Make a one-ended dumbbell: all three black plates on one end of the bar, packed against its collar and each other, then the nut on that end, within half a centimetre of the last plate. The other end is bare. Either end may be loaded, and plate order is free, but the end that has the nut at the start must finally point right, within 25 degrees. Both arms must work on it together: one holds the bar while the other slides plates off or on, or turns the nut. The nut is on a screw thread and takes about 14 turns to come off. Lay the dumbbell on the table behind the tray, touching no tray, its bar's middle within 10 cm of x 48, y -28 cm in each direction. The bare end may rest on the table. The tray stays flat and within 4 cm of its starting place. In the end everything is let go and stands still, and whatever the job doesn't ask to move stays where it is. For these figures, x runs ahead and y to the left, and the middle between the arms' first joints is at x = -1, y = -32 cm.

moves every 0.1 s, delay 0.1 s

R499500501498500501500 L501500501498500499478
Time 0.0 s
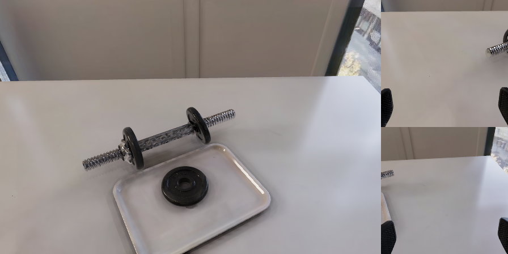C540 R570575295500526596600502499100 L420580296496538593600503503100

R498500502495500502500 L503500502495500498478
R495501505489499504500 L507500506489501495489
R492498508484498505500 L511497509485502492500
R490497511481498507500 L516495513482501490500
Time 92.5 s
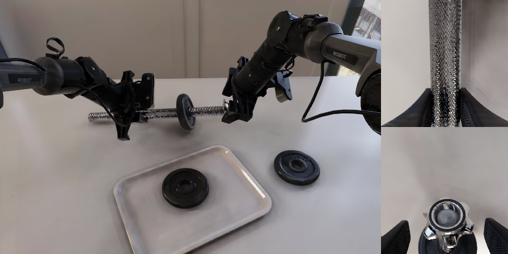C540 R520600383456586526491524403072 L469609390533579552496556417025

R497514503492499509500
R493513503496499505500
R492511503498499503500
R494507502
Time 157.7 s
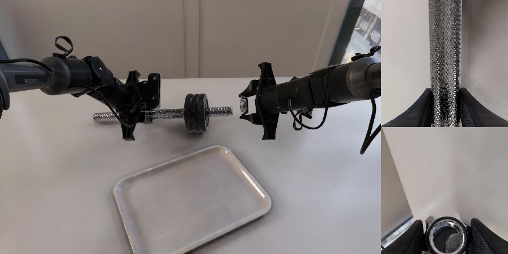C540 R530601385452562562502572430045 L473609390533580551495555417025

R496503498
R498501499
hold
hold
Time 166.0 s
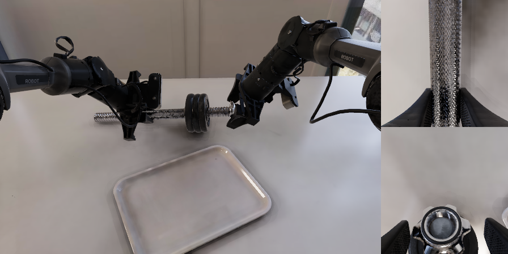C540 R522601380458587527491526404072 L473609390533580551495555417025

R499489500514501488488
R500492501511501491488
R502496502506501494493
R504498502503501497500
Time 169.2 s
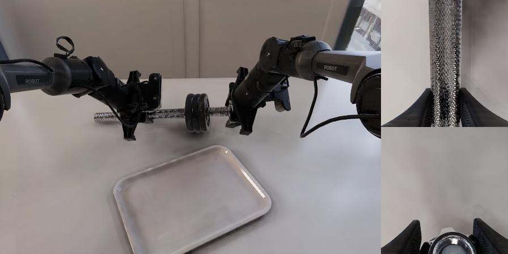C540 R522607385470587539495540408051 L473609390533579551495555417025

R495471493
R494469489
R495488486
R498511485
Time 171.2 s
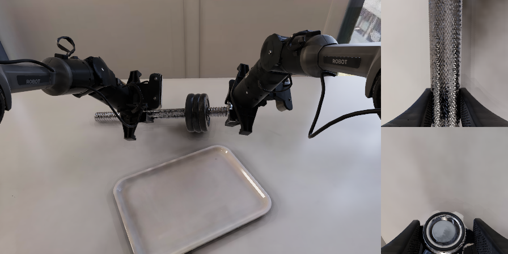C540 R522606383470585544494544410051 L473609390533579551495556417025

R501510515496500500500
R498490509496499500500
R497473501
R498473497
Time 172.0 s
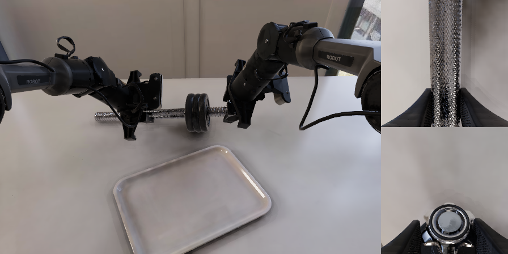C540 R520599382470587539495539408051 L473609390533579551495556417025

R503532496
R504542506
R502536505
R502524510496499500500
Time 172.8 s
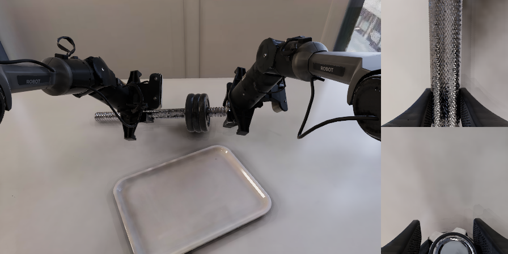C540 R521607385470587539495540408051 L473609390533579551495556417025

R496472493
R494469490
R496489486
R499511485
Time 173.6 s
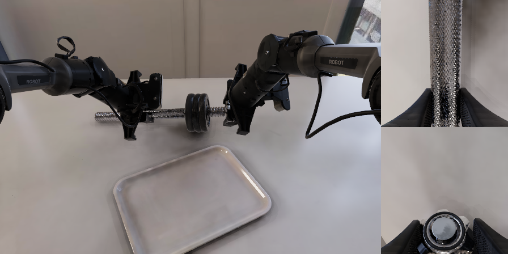C540 R521606383470585544494544410051 L473609390533579551495556417025

R501510514496499500500
R498490508496499500500
R496472501
R497474497
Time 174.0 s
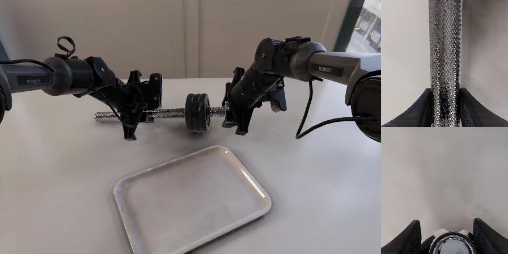C540 R520607385470587539495540408051 L473609390533579551495556417025

R496472493
R494469489
R496488486503500501500
R499511485
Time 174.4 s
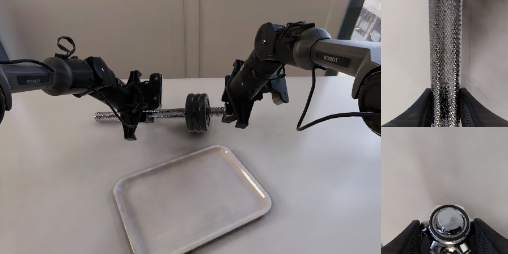C540 R519599382470587539495539408051 L473609390533579551495556417025

R502532497
R504543507
R502537505
R503524510496500500500
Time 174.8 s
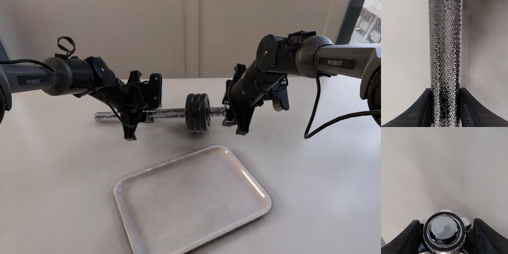C540 R520606384470585544494544410051 L473609390533579551495556417025

R501510514496499500500
R498493509496499500500
R498481503
R498478497
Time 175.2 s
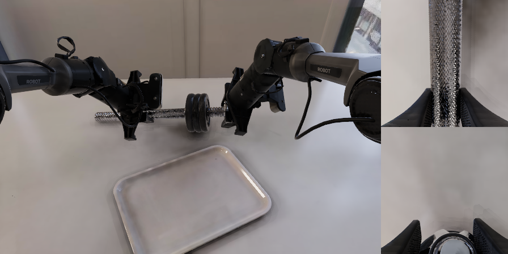C540 R520607386470587539496540408051 L473609390533579551495556417025

R498477499
R497478497
R496479496
R497482495503500501500
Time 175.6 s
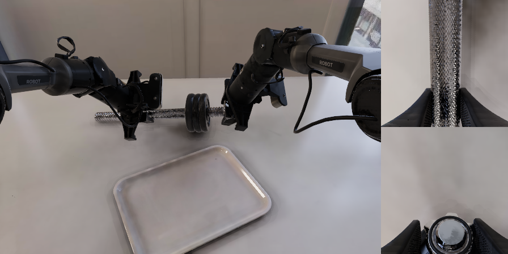C540 R519603384470588538495538408051 L473609390533579551495556417025

R497486495
R498490495
R497493495
R496494493
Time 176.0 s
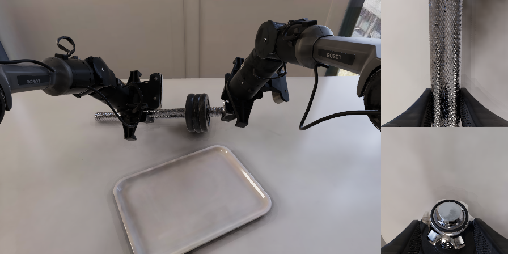C540 R519599382470587540495540409051 L473609390533579551495556417025

R496497494
R497499496
R498500498
hold
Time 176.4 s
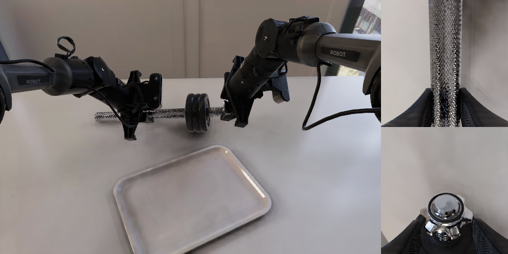C540 R519598381470586540495540409051 L473609390533579551495556417025

hold
R500507504
R501515508
R503529508
R505542506
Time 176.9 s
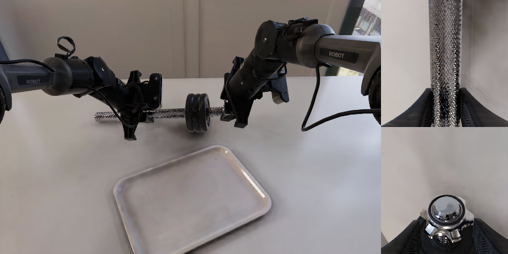C540 R519601382470586541495541409051 L473609390533579551495556417025

R506539503
R505523510
R503510515497500500500
R499489509497500500500
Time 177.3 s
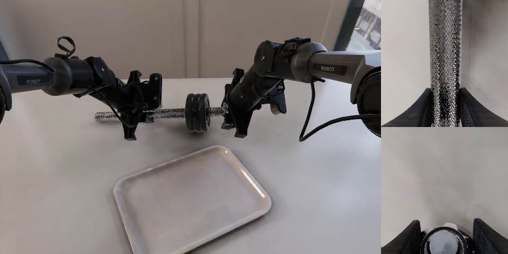C540 R520608385470586542495543410051 L473609390533579551495556417025

R497470501
R496466491
R494464487
R496485486
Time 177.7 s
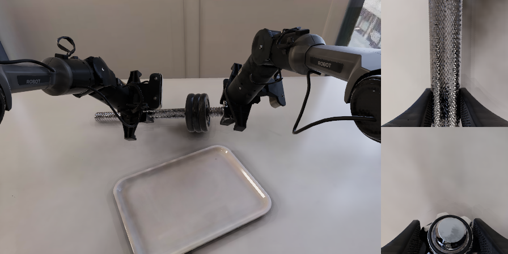C540 R518601383470587538495539408051 L473609390533579551495556417025

R499510485
R504531497
R505543507
R504536506
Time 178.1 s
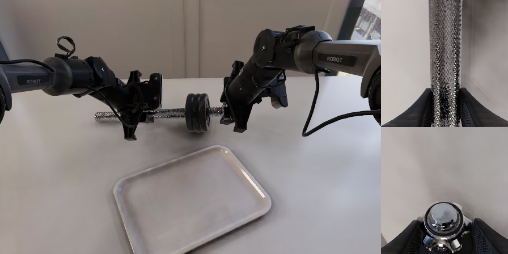C540 R519603382470585544495544410051 L473609390533579551495556417025

R504524510496500500500
R502510515495500500500
R498488509496499500500
R497469501
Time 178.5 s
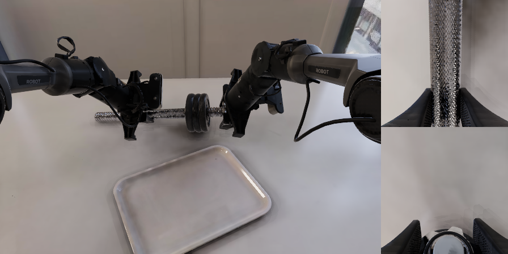C540 R518608386470586541495541409051 L473609390533579551495556417025

R497466490
R495464487
R497485486
R500511485
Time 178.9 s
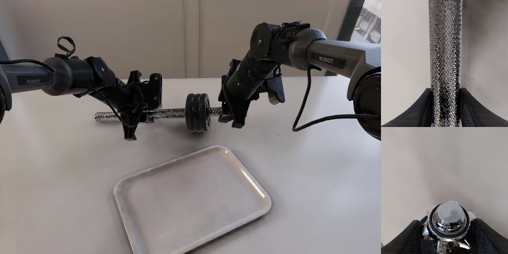C540 R517599382470587539495540408051 L473609390533579551495556417025

R504532497
R505543507
R504536506
R504524510496500500500
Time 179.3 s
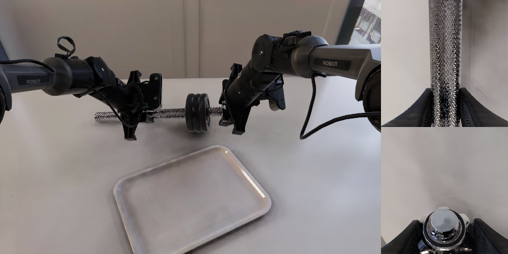C540 R518606384470585544495545411051 L473609390533579551495556417025

R502510515495500500500
R498489509496500500500
R497470501497500501500
R497466491
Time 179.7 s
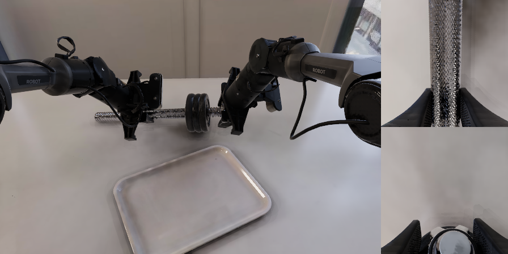C540 R518607385470587539495539408051 L473609390533579551495556417025

R495464487
R496485486
R499510485
R503531496
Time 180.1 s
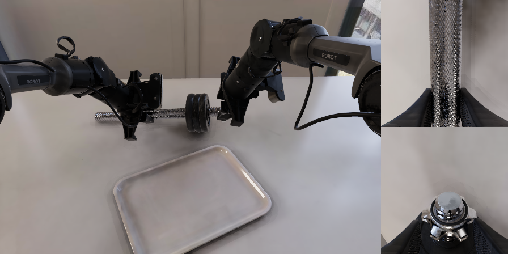C540 R517600381470586540494541409051 L473609390533579551495556417025

R505543507
R504536506
R504524510496500500500
R502510515496500500500
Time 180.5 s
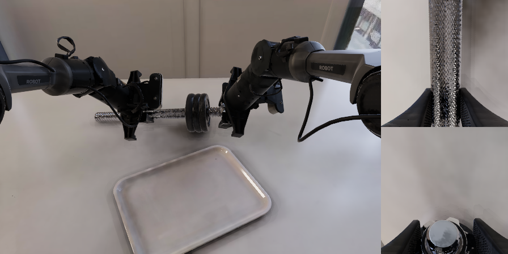C540 R518608384470585543494544410051 L473609390533579551495556417025

R498488509496500500500
R497469501
R497466490
R495464487
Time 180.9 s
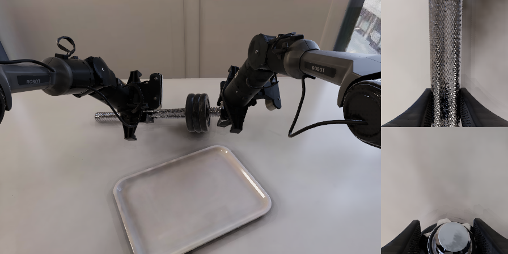C540 R517605384470588538495538408051 L473609390533579551495556417025

R497486486
R500511485
R504532497
R505543507
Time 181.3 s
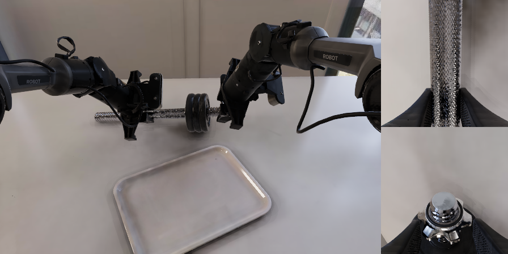C540 R517601382470585543494543410051 L473609390533579551495556417025

R504537506
R504524510496499500500
R502510515496499500500
R498488509496499500500
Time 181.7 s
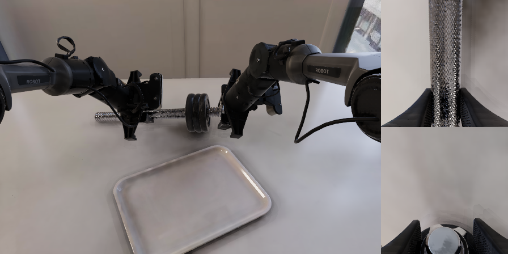C540 R517609386470586542494542410051 L473609390533579551495556417025

R496469501
R496466491
R494464487
R496486486
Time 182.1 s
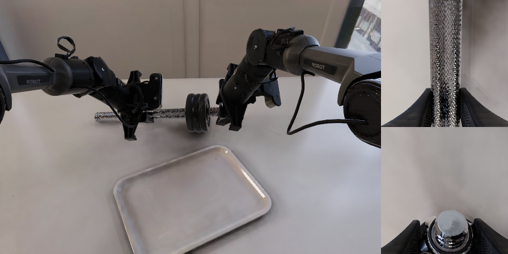C540 R516602383470588538495538408051 L473609390533579551495556417025

R500510485
R504532497
R505543507
R504537506
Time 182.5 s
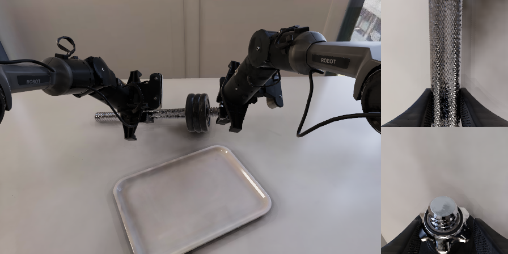C540 R516604383470585543494544410051 L473609390533579551495556417025

R504524510497500500500
R502510515496499500500
R498488509496499500500
R497469501
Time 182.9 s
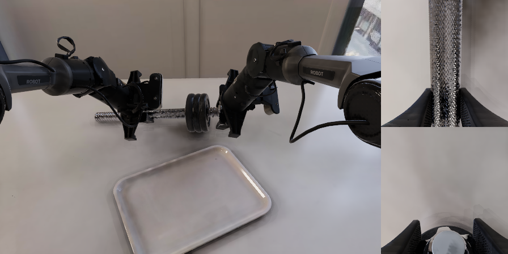C540 R516608387469586541495541409051 L473609390533579551495556417025

R496465490
R495464487
R496486486
R499511485
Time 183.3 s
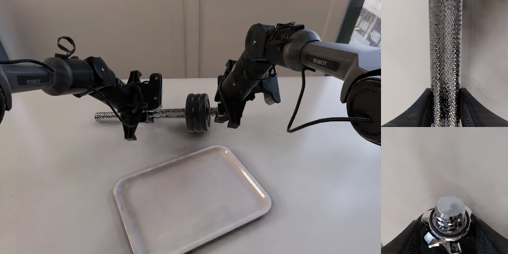C540 R515599382470587539495539408051 L473609390533579551495556417025

R504532497
R505543507
R504537506
R504524510496500500500
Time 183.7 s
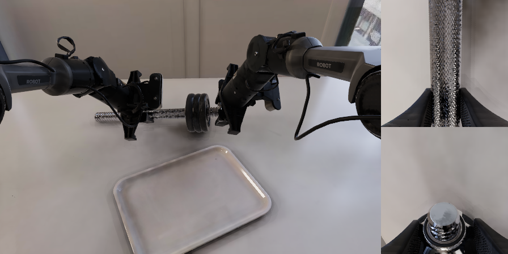C540 R516606384470585544494544410051 L473609390533579551495556417025

R502510515496500500500
R498488508496499500500
R496469501
R498471493
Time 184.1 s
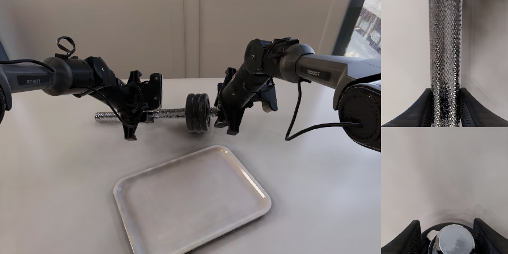C540 R516607386470587538496539408051 L473609390533579551495556417025

R498476494
R498481495
R499486496
R499489496
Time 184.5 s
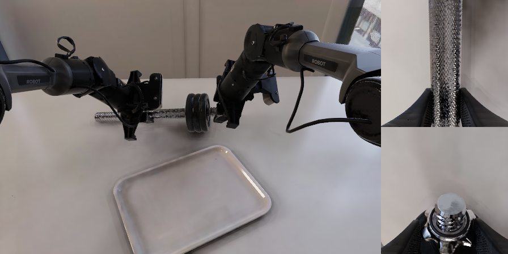C540 R515601383470587538495539408051 L473609390533579551495556417025

R498492495
R498494494
R498497494
R498499497
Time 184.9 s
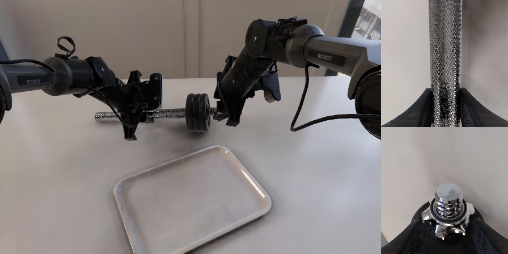C540 R514598381469587540495540409051 L473609390533579551495556417025

hold
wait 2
R501509504
R503517508
R505531508
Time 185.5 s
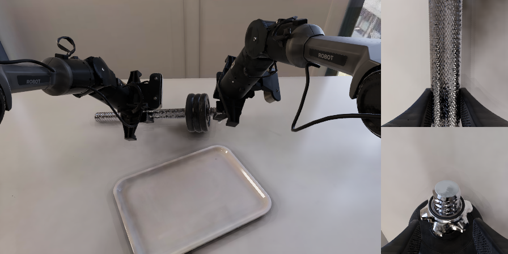C540 R514599382470586540495541409051 L473609390533579551495556417025

R507543506
R507539503
R505523510
R504510515
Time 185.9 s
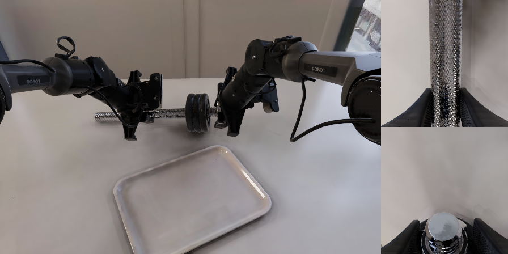C540 R516608385470585542495543410051 L473609390533579551495556417025

R500489509497500500500
R498470501
R496465491
R495464487
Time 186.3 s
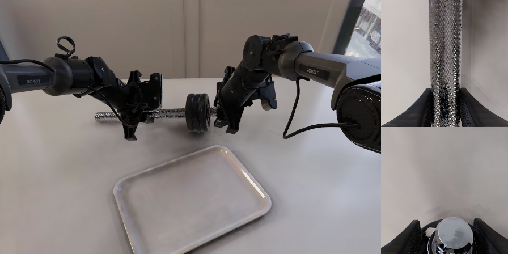C540 R515605385470588538496538408051 L473609390533579551495556417025

R497485486
R500510485
R504532497
R506543507
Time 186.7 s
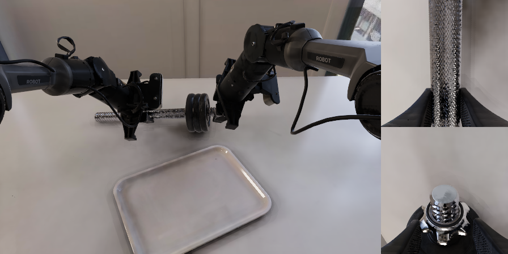C540 R515602382470585543494543410051 L473609390533579551495556417025

R504536506
R505523510496500500500
R503510515496500500500
R499488509496500500500
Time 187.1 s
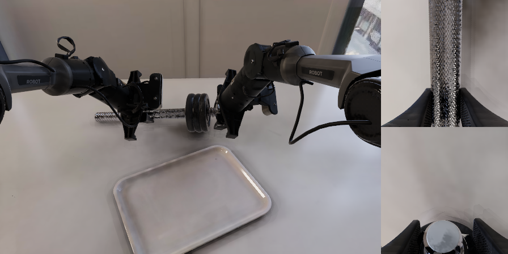C540 R515609386470586542495543410051 L473609390533579551495556417025

R497469501
R497466490
R495464487
R497486486
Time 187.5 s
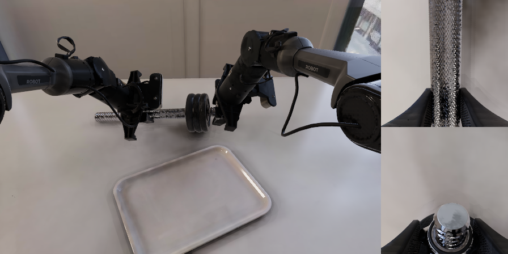C540 R514602384470588538495538408051 L473609390533579551495556417025

R500511485
R504532497
R506543507
R505536506
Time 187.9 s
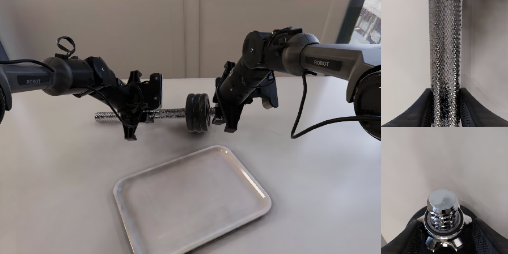C540 R514604383470585543494544410051 L473609390533579551495556417025

R505524510496499500500
R503510514496499500500
R499488508496499500500
R497469501
